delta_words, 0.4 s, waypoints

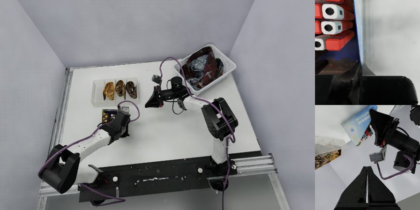R -70 829 462, -99 12 -11, 3 -53 -85, 0. L -205 958 361, 2 84 54, 100 0 -3, 2. Camera 987, -1 87 48, 100 2 0

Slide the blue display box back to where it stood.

R near 1 tipaway 0 L near 8 tipaway 0 close 2
